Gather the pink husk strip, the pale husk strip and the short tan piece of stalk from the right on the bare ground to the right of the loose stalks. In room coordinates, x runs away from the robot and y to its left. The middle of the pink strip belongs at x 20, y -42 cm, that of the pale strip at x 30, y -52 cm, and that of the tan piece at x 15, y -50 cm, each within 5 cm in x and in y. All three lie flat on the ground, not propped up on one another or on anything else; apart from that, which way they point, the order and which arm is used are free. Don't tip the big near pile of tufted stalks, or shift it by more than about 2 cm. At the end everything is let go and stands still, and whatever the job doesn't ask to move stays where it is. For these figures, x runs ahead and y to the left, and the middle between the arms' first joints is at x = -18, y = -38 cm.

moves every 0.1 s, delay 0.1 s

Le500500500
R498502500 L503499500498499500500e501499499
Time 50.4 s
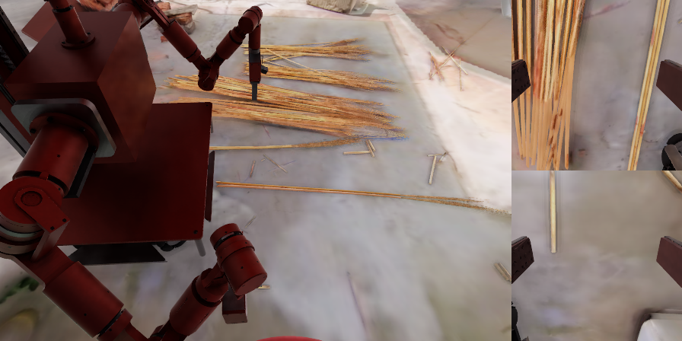C551 R487686300503600498505498400094e453657269 L497686504499600500502500400094e455659507

R498502501 L505499499496498499500e501499499
R499501500 L506499500496497498500e501499499
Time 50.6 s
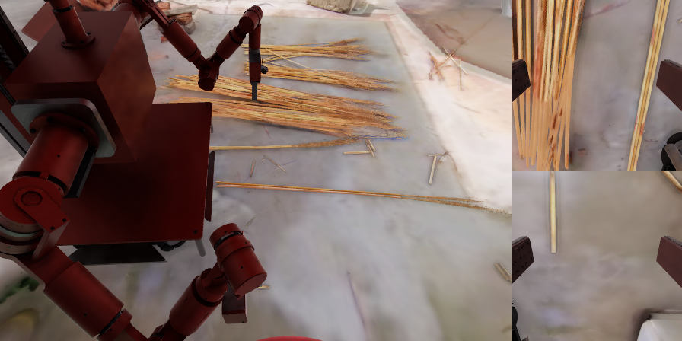C551 R487686300503600498505498400094e453657269 L497686505499600498504498400094e455659507

L507499500494496498500e501499498
L509499499492495498500e502498498
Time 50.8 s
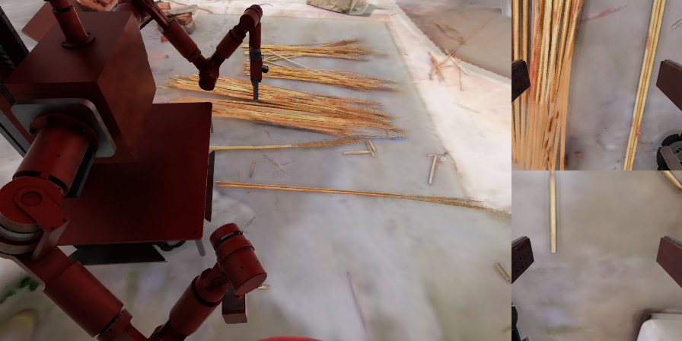C551 R487686300503600498505498400094e453657269 L499686505501600494506494400094e455659506

L511499499492495498500e502497498
L512499500490495497500e503497497
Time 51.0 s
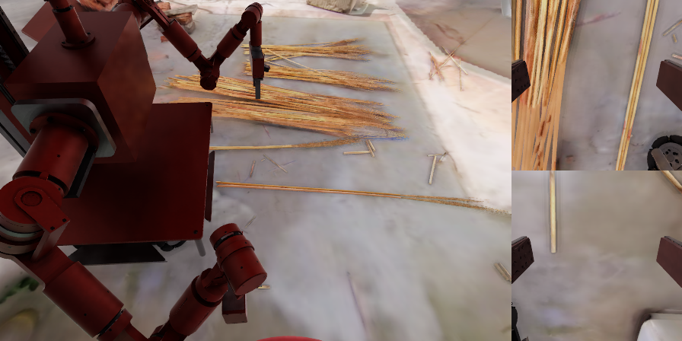C551 R487686300503600498505498400094e453657269 L502686505503599486510486402094e455658506

L514499500489494496500e502498496
L515498499488492496500e503497496
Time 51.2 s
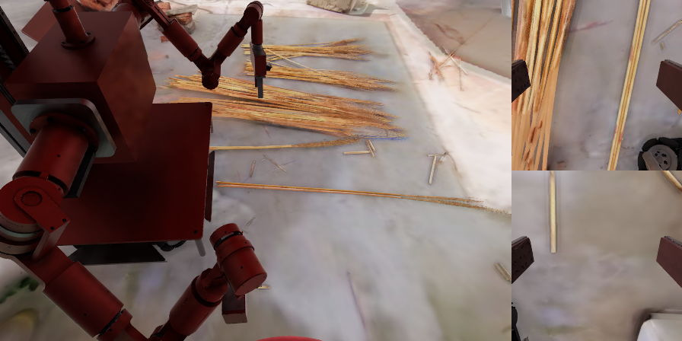C551 R487686300503600498505498400094e453657269 L504686505506598480513479403094e456658505

L516497499486492495500e503497496
L517497500485492494500e503497495
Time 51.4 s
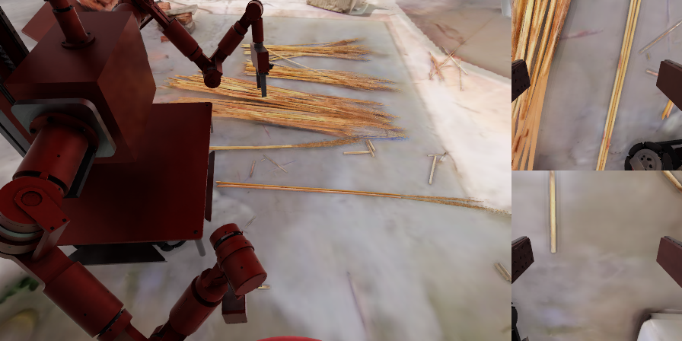C551 R487686300503600498505498400094e453657269 L507685505511595470518469407094e456657504

L518497500485491494500e503496494
L519497499484491493500e504496493
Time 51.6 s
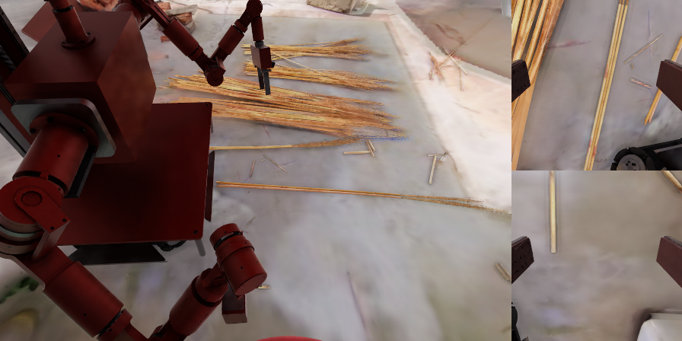C551 R487686300503600498505498400094e453657269 L511685505517590461523458412094e457657503

L519496499483490492500e504496492
L520496501482489492500e504496492
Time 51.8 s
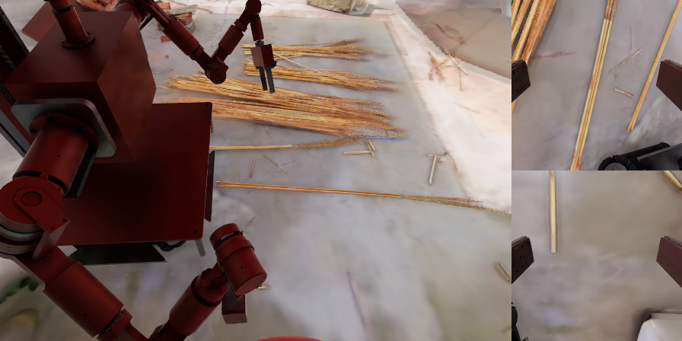C551 R487686300503600498505498400094e453657269 L516684505528581449527443423094e458656501

L521495500482489491500e505495492
L521495500481488491500e505495491
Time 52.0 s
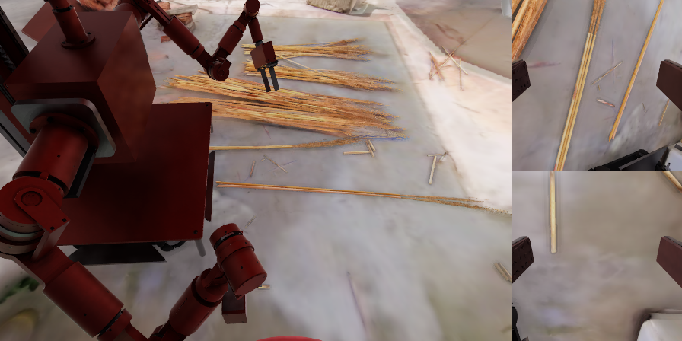C551 R487686300503600498505498400094e453657269 L520684505538572441529431434094e458655499

L521495501481487491500e505494490
L521494502481487490500e505494489
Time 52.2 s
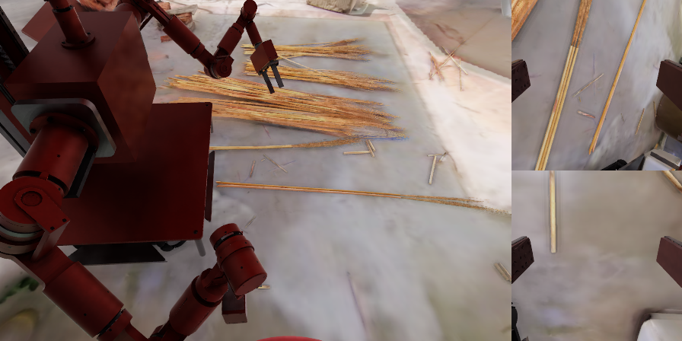C551 R487686300503600498505498400094e453657269 L525683505548560436529420447094e459654497

L521495502481486489500e505493489
L521495502481485490500e506493488
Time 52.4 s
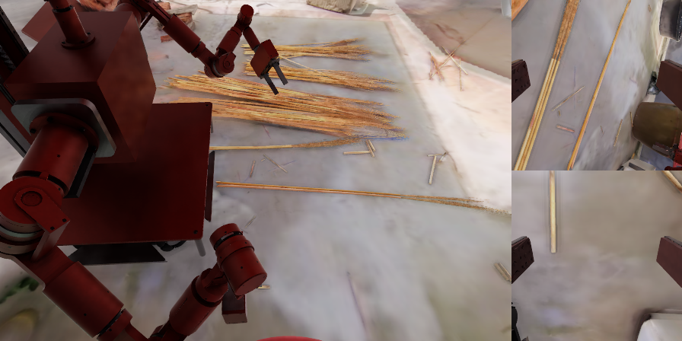C551 R487686300503600498505498400094e453657269 L528682506557550435528413458094e460653495

L520495502481485490500e506492489
L520495503480484490500e506491489
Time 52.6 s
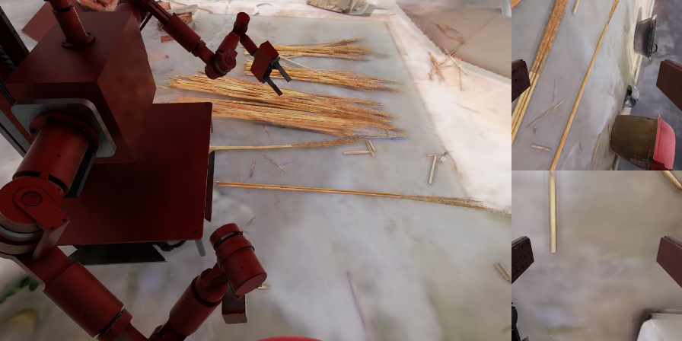C551 R487686300503600498505498400094e453657269 L532681506568536436525407474094e461651492

L519497503480484491500e506491489
L518497503481484491500e506490488
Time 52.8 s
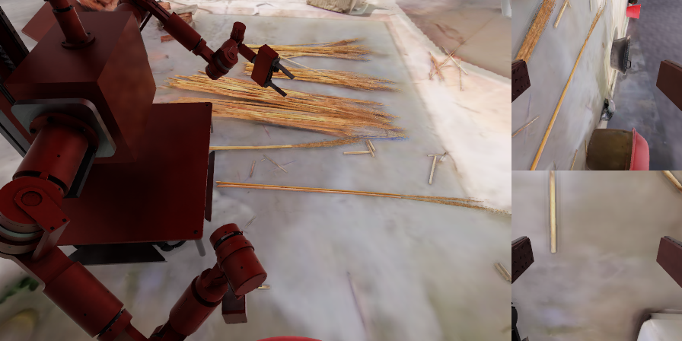C551 R487686300503600498505498400094e453657269 L536681507577521440520402491094e462650490

L517497503481483491500e506490487
L516498502481482492500e506489487
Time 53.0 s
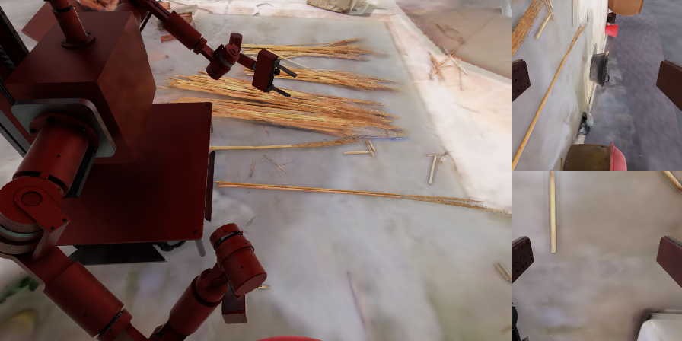C551 R487686300503600498505498400094e453657269 L540681508586508449514401507094e463648487

L515500501481482493500e507488487
L514501500481483494500e506488489
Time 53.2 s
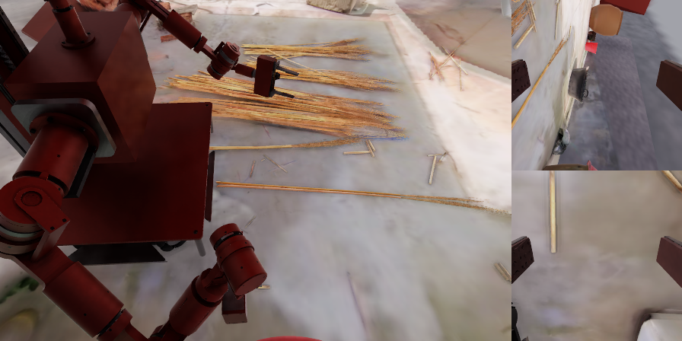C551 R487686300503600498505498400094e453657269 L543681508593495464505404526094e465645484

L513502500481483495500e506488489
L512503499482484496500e506488489
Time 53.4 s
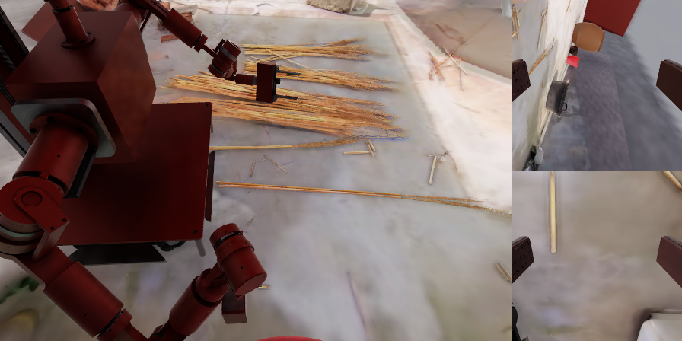C551 R487686300503600498505498400094e453657269 L545682508596489474499407536094e466643482

L511504497482484497500e506488490
L510505496483484498500e506487490
